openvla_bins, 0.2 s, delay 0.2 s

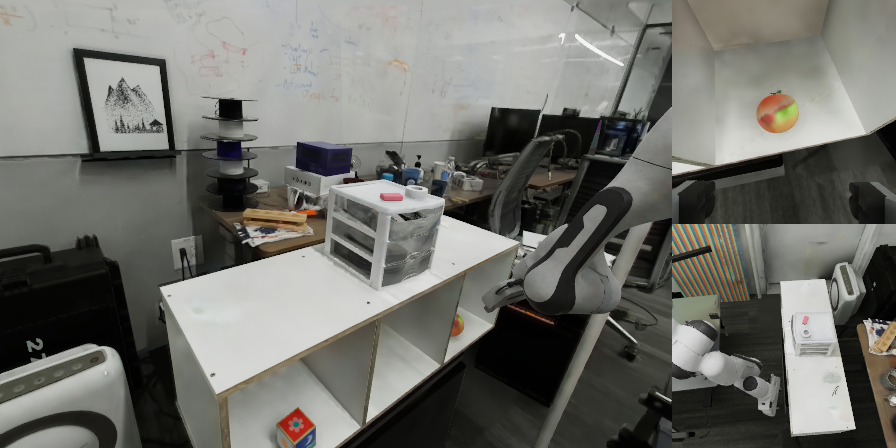R 435 211 858, -26 68 68, 89 -11 45, 77. Camera 668, 7 -93 -37

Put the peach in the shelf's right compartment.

128 128 128 128 128 128 255
